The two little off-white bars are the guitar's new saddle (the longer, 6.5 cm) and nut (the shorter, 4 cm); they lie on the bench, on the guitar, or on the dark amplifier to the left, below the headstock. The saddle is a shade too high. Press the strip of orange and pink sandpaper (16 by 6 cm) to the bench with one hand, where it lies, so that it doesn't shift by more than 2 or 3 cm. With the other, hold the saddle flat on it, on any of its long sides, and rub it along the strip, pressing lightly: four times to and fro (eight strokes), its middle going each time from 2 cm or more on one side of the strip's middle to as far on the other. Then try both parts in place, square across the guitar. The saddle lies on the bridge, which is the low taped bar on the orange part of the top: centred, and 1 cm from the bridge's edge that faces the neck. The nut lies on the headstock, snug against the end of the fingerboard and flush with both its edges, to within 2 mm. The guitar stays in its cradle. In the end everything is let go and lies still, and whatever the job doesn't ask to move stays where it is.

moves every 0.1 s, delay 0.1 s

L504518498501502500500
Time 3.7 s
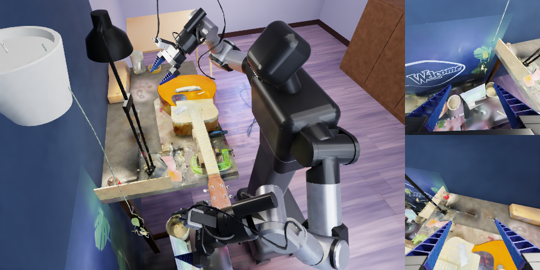C547 R449645464428557462452498588104e528648523 L483675310417556504504499600104e586679304

L509537496501503499500
L514553494502503497493
L515557494502504498493
L518560496504504498492
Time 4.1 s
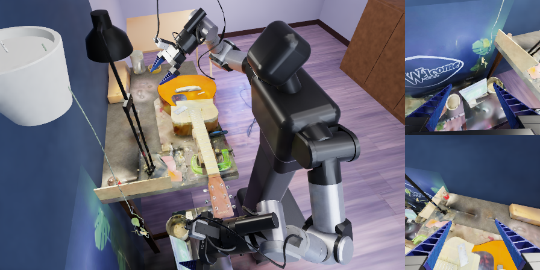C547 R449645464428557462452498588104e528648523 L486690308418557509510499599100e594685310

L519560498504504497495
L520559501504503497493
L522559504504503497495
L524558509504502496493
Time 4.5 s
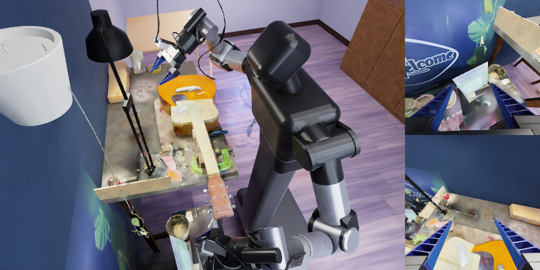C547 R449645464428557462452498588104e528648523 L494714308420558517517494598091e606691320

L525556513505502496495
L526553520504503497494
L527552523504502496500
L525546532503505497500
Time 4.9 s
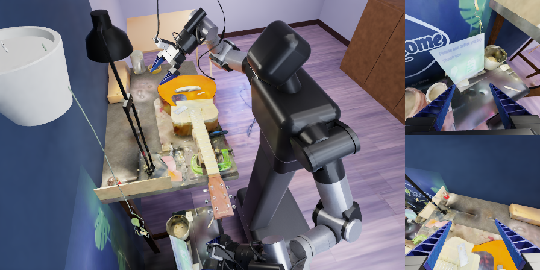C547 R449645464428557462452498588104e528648523 L504737315424560523521489597084e613694330

L524541537501507498500
L520532546498509499500
L517525552496511500500e518494510
L508513551496511500500e515492499
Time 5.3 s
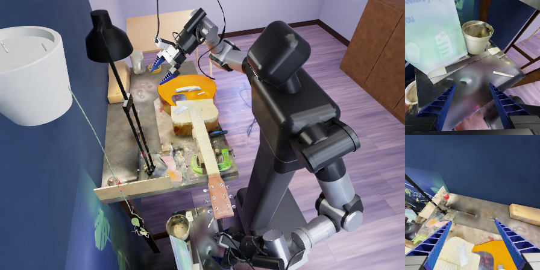C547 R449645464428557462452498588104e528648523 L512752332428562531532490594083e619695339

L505507547496511499500
L499500540497509500500
L498498533497506500500e500499495
L496497526498505500500e499498491
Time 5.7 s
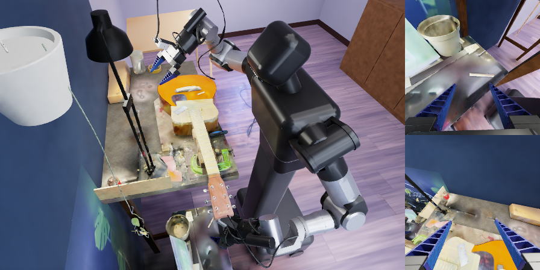C547 R449645464428557462452498588104e528648523 L514755349433565536544495590083e621694340

L497498522498506500500
L498498512499503500500
L499498505
hold
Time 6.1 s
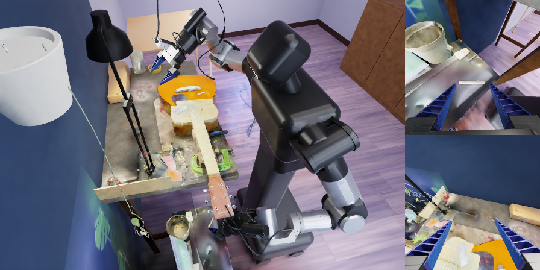C547 R449645464428557462452498588104e528648523 L513754356435566538549497587083e621694338

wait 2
L499501501
L497503501
L496504501
L497503500e496499490
L498504500e497497488
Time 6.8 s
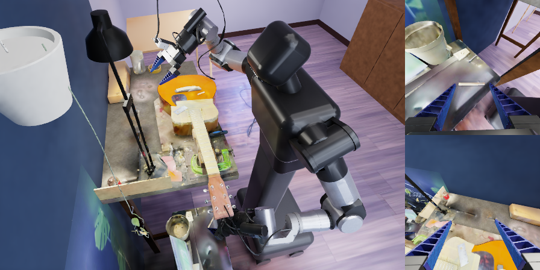C547 R449645464428557462452498588104e528648523 L511755356435566539548496587083e620694338

L500506500499501500500
L500505500
L500504499
L500504499
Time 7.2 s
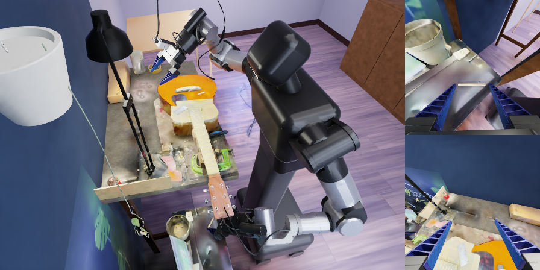C547 R449645464428557462452498588104e528648523 L511757357435566539549497587083e619693335

L500504500
L500504499e498497491
L500500500
L500500500500500500500
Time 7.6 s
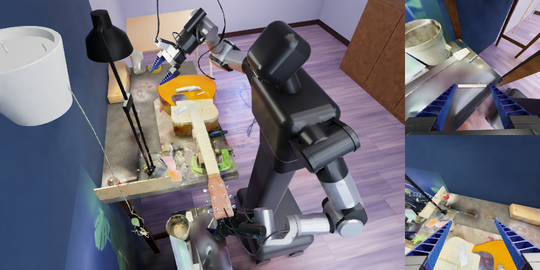C547 R449645464428557462452498588104e528648523 L510757357435565539549497587083e619693334

hold
hold
hold
hold
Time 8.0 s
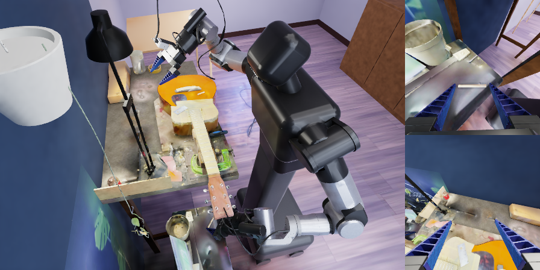C547 R449645464428557462452498588104e528648523 L510757357435565539549497587083e619693333

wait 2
L502501499
L503500498
L502500499500500500477
L501500499500500500477
L500500499500500500487
